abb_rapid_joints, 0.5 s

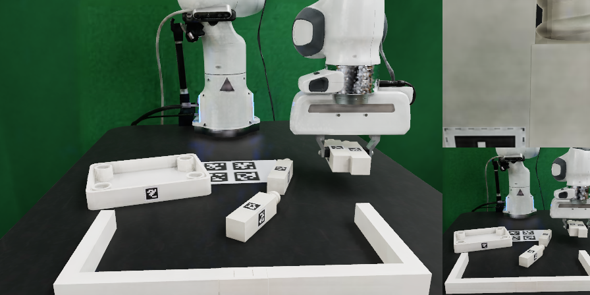R joints 35 19 -8 -150 12 169 72, 384 178 62, 0 0 -100, 19 98 0, 58. Camera 1018 -99 274, -95 8 -29, 9 100 -2
MoveAbsJ [34.9,19.5,-7.7,-149.5,11.7,169.4,71.5], vmax, fine, tool0;
g_MoveTo 58.3;

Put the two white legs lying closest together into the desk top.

MoveAbsJ [30.0,9.2,-18.7,-159.1,12.6,167.9,77.7], vmax, fine, tool0;
g_MoveTo 17.1;
